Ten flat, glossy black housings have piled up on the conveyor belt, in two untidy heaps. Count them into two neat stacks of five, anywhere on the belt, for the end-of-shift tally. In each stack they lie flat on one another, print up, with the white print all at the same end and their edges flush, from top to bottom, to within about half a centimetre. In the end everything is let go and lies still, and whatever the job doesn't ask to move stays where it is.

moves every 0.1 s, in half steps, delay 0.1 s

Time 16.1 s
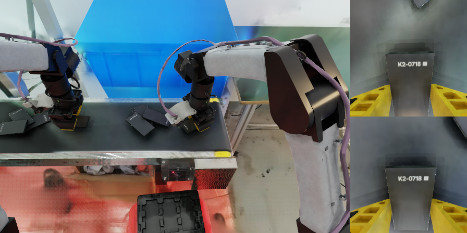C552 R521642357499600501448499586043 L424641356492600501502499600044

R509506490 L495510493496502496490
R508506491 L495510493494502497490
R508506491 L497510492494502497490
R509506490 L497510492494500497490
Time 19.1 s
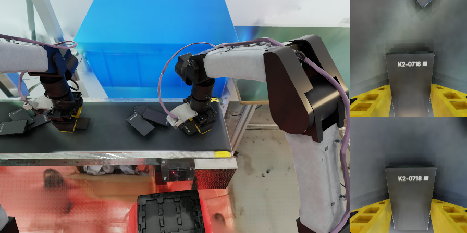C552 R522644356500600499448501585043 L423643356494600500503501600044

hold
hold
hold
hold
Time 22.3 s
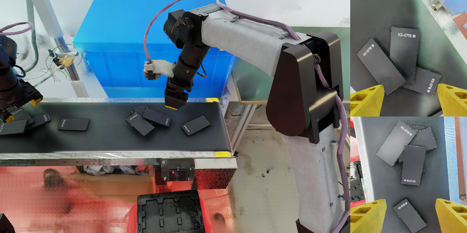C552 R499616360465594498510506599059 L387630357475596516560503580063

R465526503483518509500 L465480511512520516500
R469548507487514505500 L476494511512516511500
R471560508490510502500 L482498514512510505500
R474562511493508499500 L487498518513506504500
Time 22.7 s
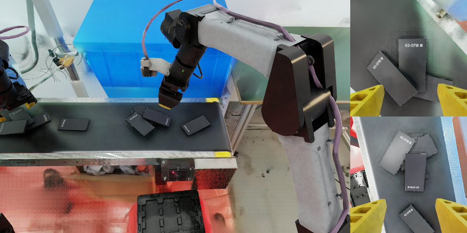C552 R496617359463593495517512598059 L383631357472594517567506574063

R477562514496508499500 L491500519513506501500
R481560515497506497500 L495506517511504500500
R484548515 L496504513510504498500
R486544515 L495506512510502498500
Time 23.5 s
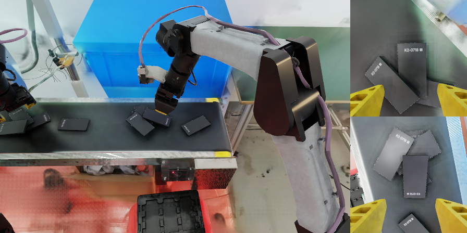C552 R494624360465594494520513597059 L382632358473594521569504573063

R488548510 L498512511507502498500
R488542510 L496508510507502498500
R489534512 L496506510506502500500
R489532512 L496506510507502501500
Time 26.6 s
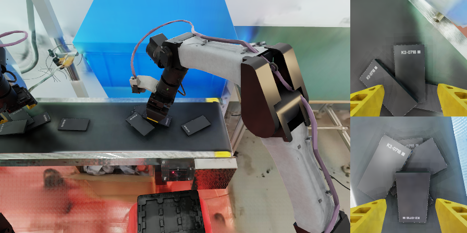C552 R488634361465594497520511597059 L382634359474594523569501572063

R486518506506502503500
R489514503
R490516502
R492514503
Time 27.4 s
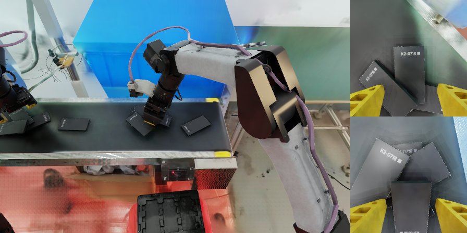C552 R485638362464593500521508597059 L381634359474594524569501572063

R500506500
R500506500
R501506499
R500506500
R501506499
R501506499
R501506499
R501506499
R501506499
R501506499
R500504500
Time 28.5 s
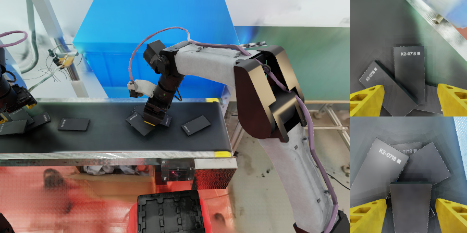C552 R485638362464593500521508597059 L381634359474594524569501572063

R501504499
R499504499
R499504499
R499504499
R500504500
R500504500
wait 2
R500504500501498501476
R500504500501498501476
R500502500500498500487
R501502499500500500492
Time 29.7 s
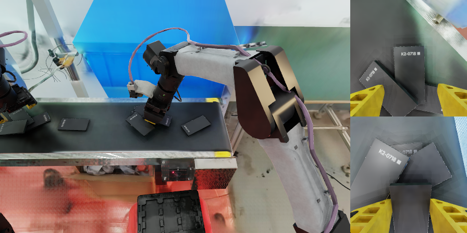C552 R485638362464593500521508597043 L381634359474594524569501572063

R501502499500500500492
R501502499500498500492
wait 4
R500492500 L499498499501496499500
R500482500 L498496496503490497500
R500460500 L498490490504478493500
R500438500 L497486486505466488500
R511432500501506496490 L496480480505456486500
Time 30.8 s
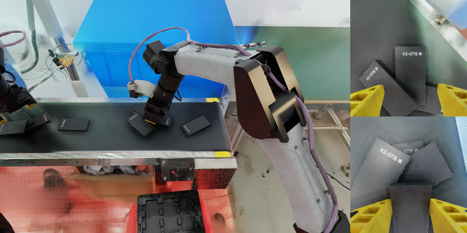C552 R485637361464593499521509597043 L381634359475594523566499575063

R524436498500512492490 L496474478505450483500
R548454489498522482490 L498466479508448483500
R563452490500532476490 L496458483509448484500
R573448491506538473490 L498454485511446485500
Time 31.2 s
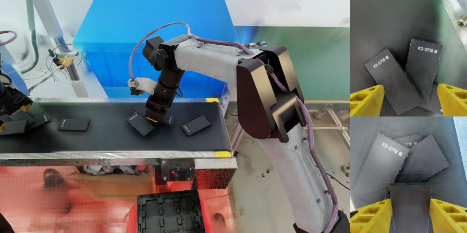C552 R488635361470596499526509596043 L380635355477596518548495588063

R582446491507542471490 L498450485511446485500
R572446493507538474490 L498448485509446487500
R561450499509532478490 L498450482509446487500
R541456500502556489490 L499452480508446488500
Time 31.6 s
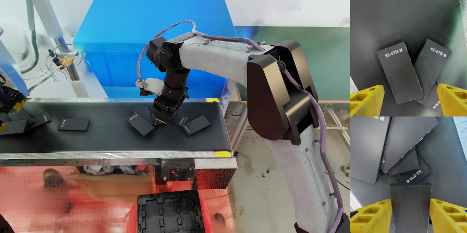C552 R498633359485599503542504591043 L380632352480597515525491596063

R530458500497582497490 L500452479508446488500
R517458502493616505490 L501460484507456490500
R513456504492642509490 L501470490507466490500
R510456504489658512490 L501494496505480488500
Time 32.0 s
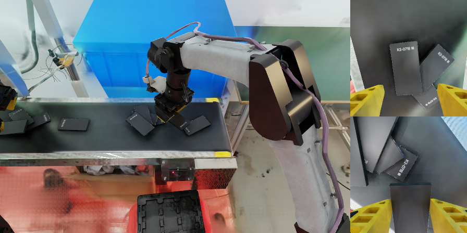C552 R501633358490599504573505568043 L379629350482598512502488599063

R510456504488666513490 L501512501507490487500
R510456504488670513490 L503520503505496488500
R509456502488672513490 L506528500502498489500
R509454502489660512490 L507524501500500492500
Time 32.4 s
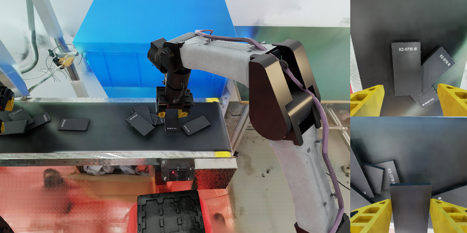C552 R501634358490599504600510499043 L379630350486598514496485599063

R507454504491648513490 L506516500
R521452500499610504490 L504510498
R534450499503578497490 L503506497
R556446495509558487490 L503506497
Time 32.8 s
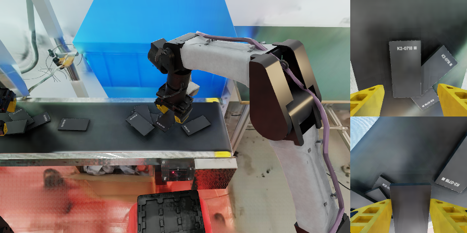C552 R501634357491600504579509439043 L379632350488598515495484599063

R578444492513550477490 L503506494
R591444486516546468490 L503506494
R596442487517544467490 L503506494
R576448494516532474490 L503506494
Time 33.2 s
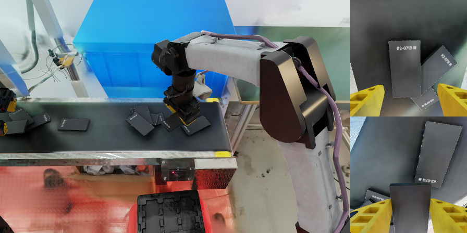C552 R509631355502600507564504423043 L379632350488598515495484599063

R562460497513526480490 L503506494
R551472501511520485490 L503506494
R543488501507514490490 L503506494
R531494504504510496490 L503504494
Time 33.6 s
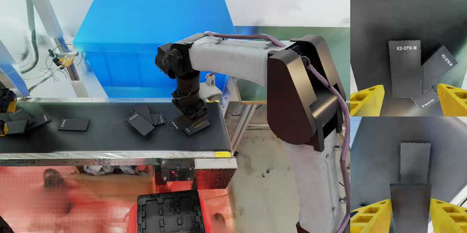C552 R516631353512599508555500417043 L379632350489598515495484599063

R520494510504506498490 L501502496
R512492514504506501490
R510496512
R510496507
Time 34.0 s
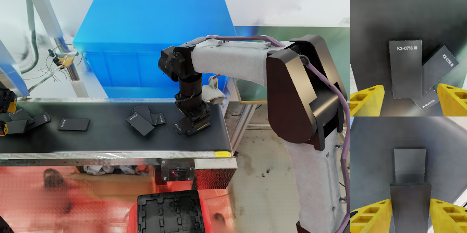C552 R518633353513599508554500416043 L380633350489598515495484599063

R510502504500502500490
R511506502
R511510502497502500490
R511512502
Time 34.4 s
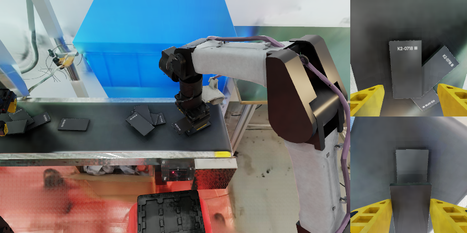C552 R518634354512599508553501415043 L379633350489598515495485599063

R511508502
R510504501
R510500501
R510498501
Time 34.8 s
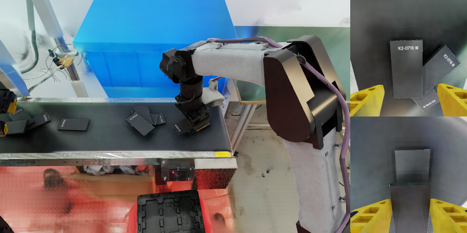C552 R518636354511599507553500415043 L380633350489598514495485599063

R511498500
R511498500
R511496500
R511496500
R511496500
R510496498
R510496498
R510496498
R508496497
R508496497
R508496497
R508496497
R508496497
R508498497
R506498497
R504498498
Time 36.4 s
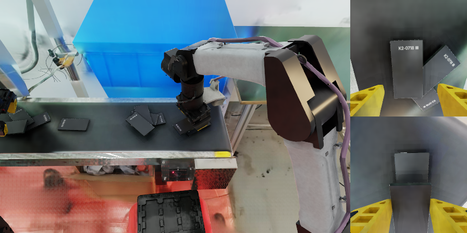C552 R519636354511599507552500415043 L380633350489598514495485599064

R504498498
R503496500
R503498500
R503498500
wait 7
R513502509500500500490 L503510500
R523506516 L504516501497500500500
R529510519499500501490 L507522501
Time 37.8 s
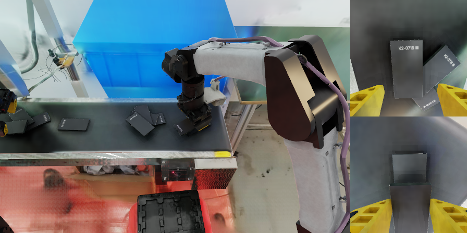C552 R520636355512599506552499415043 L380633350489598514495485599064

R523512516 L508522500
R515514511 L506520500497500503500
R507516510499498501490 L506520500
R506520508 L506526500496500504500
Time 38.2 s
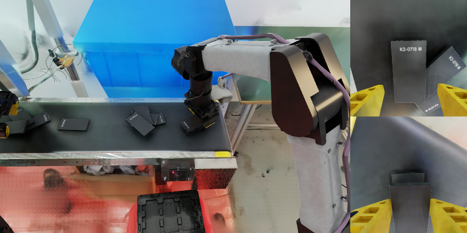C552 R525637357513599505551498414043 L380635350490599513494487599064

R502520507 L507526498494502503500
R500518508 L506524500
R499518507 L504522501
R496518504 L503518503
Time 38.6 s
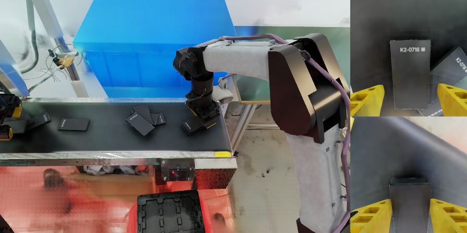C552 R526638358513599504552497415043 L380638350490599511495489599064

R496516502 L504514501
R496512502 L504512498
R494510503 L504508496
R494508503 L504508496
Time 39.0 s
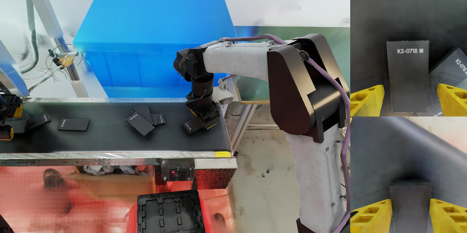C552 R526639358513599504552497415043 L380639350490599511495488599064

R494508503 L504508496
R494508503 L504508496
R494508503 L504508496
R494508503 L504508496
R496508502 L504508496
R497508500 L504508496
R497504500 L503506497
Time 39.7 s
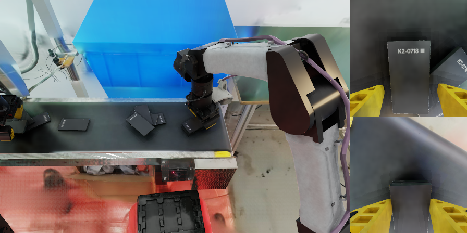C552 R526640358513599505552498415043 L381640350490599511495489599064

hold
hold
hold
hold
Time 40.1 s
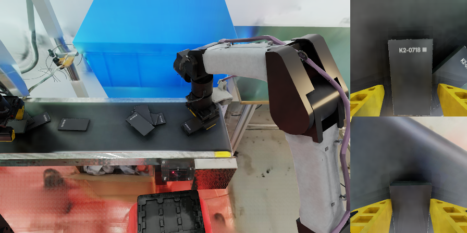C552 R526640358513599505552498415043 L381640350489599510496489599064

hold
R497500500499500501522
R499500499499500501522
R500500500499500501516
hold
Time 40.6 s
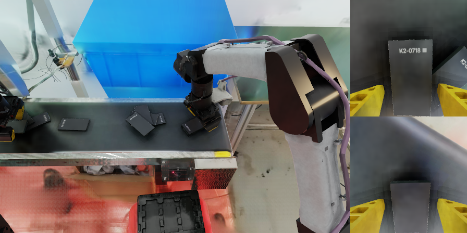C552 R526640358512599504552497415063 L381640350488599510495489599064

hold
hold
R497488500 L500500500500500500470
R497478500 L501498501500500500470
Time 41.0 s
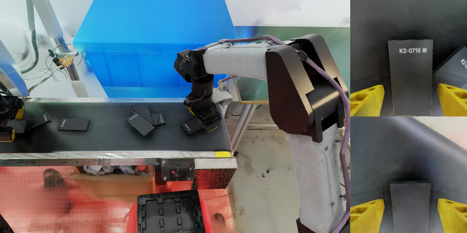C552 R526641358512599504552497415064 L381640350488599510495489599057

R493456502 L500498500500500500484
R489434503501498501500 L500500500500500500491
R465428503503490506500 L500498500500500500491
R443430497500484508500 L500500500500500500491
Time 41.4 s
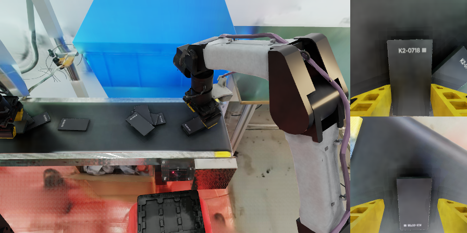C552 R525636360511599505552499415064 L381640350488599510495489599044

R442442493500482508500 L500498500
R426454486499478510500 L500498500
R423472481498476509500
R426482481498476509500
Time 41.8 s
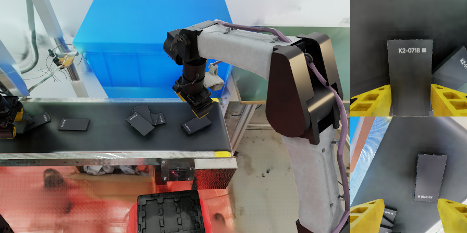C552 R515627361504600509559505420064 L381640350488599510495489599044

R430482482499478510500
R437480483499480510500
R458482489500454503500
R477486493500424497500
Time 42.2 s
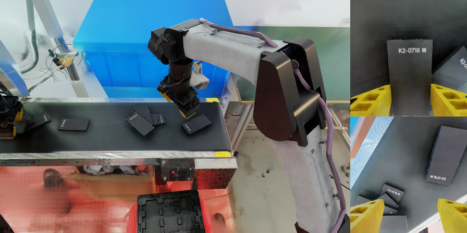C552 R505625359498600509568508427064 L381640350488599510495489599044

R491492492501388490500
R494494495504362487500
R494494497504344487500
R493492499505336486500
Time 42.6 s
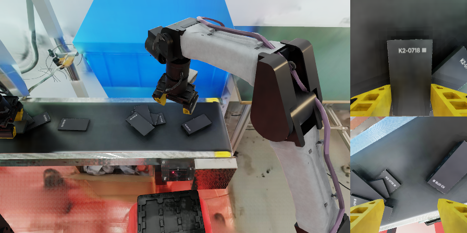C552 R503625359498600508595505469064 L381640350488599510495489599043

R493492499504344487500
R493492499505356488500
R463484493507390498500
R434476486507420507500
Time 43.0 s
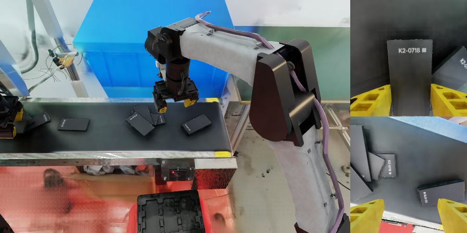C552 R503625359498600508592499539064 L381640350488599510495489599043

R407468480508444512500
R418472479505462513500
R421478474502470513500
R425482469501472514500
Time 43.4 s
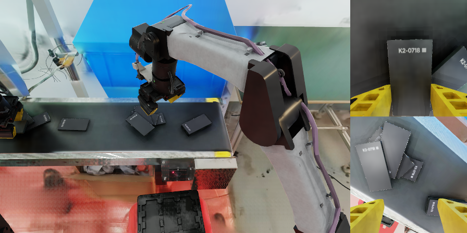C552 R492622357492599511577500564064 L381640350488599510495489599043

R416482467501472514500
R427484471502478513500
R444504478502486507500
R468522490501494501500
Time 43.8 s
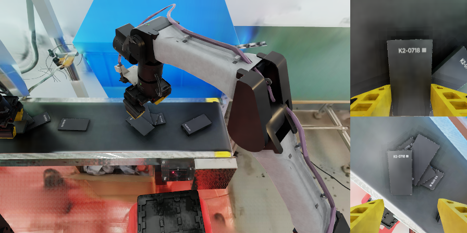C552 R482621353486599510569502573064 L381640350488599510495489599043

R480534501
R483536506504500498500
R483528506
R482524505
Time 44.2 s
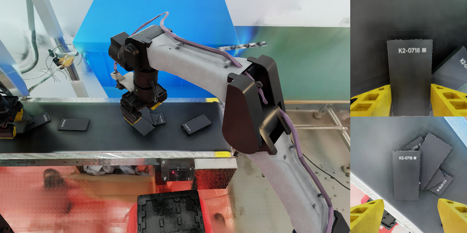C552 R480626352487599508568502574064 L381640350488599510495489599043

R483520504504500498500
R485520502
R486520501
R485514502506502500500
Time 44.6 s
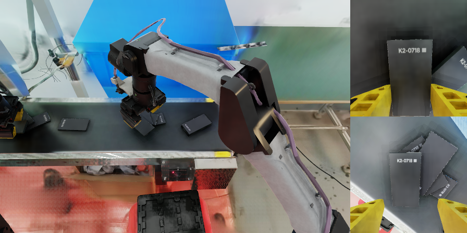C552 R480630352489599508567501574064 L381640350488599510495489599043

R483508504507502501500
R485508502506502500500
R489506500
R489504500
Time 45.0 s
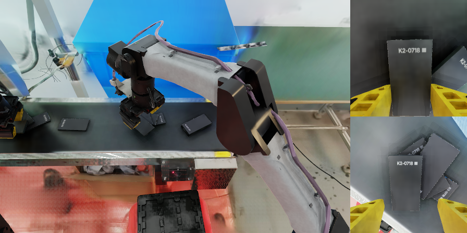C552 R479631353490599509567500574064 L381640350488599510495489599043

R489498500
R487496502
R487496502
R487496502
R487496502504502504500
R487494502504502504500
R489494500
R490496499
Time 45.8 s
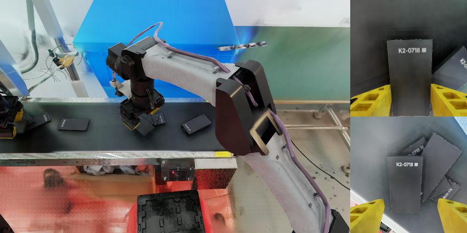C552 R479632353491599510567499574064 L381640350488599510495489599043

R490496499
R491496498
R493496499
R493496499
R493496499
R493496499
R493496499
R493496499
R493496499
R493496499
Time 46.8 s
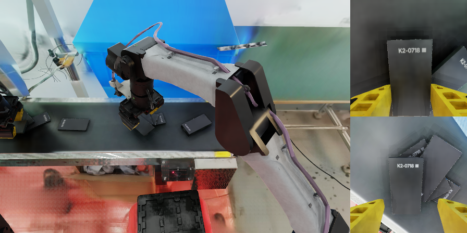C552 R479632353490599510567499574064 L381640350488599510495489599043

R496496499
hold
hold
hold
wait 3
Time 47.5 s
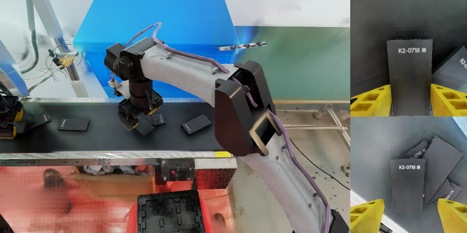C552 R478632353490599511568499574064 L381640350488599510495489599043

R500496500
R500496500
R500494500
R499492501
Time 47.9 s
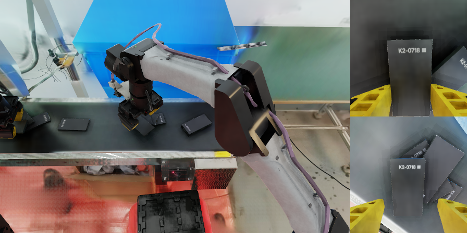C552 R478633353490599511568499574064 L381640350488599510495489599043

R499492501
R499490501
R493500505502500504500
R486508506
R485512508
R486516506502502504500
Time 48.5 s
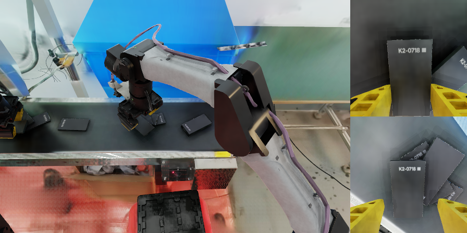C552 R478633353489599511568499573064 L381640350488599510495489599043

R486522506
R486526506500502506500
R492528503
R493532502
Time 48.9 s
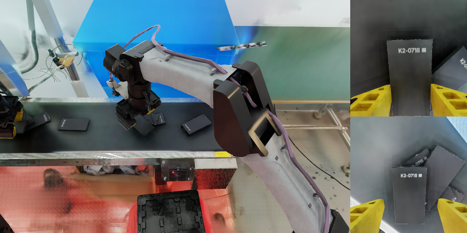C552 R476634354487598513568499573064 L381640350488599510495489599043

R493528502
R493524502
R496524499
R499522499
